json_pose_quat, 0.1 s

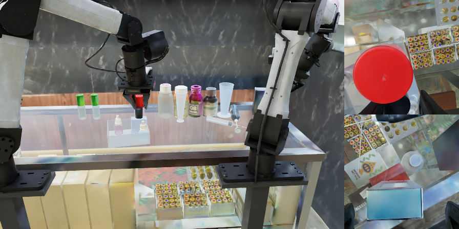R 281 -478 135, 19 38 -90, 89 -47 -1, 81. L 237 -6 109, 28 -6 -96, -15 -99 2, 32. Camera -561 -50 409, 92 -6 -39, -7 -100 0
{"right": {"position": [0.281, -0.478, 0.135], "rotation": [0.117, -0.836, -0.504, -0.186], "gripper": 0.081}, "left": {"position": [0.237, -0.006, 0.109], "rotation": [0.019, 0.987, -0.073, 0.144], "gripper": 0.032}}

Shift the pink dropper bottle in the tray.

{"right": {"position": [0.280, -0.477, 0.135], "gripper": 0.082}, "left": {"position": [0.231, 0.012, 0.138], "rotation": [0.011, 0.986, -0.082, 0.146], "gripper": 0.031}}
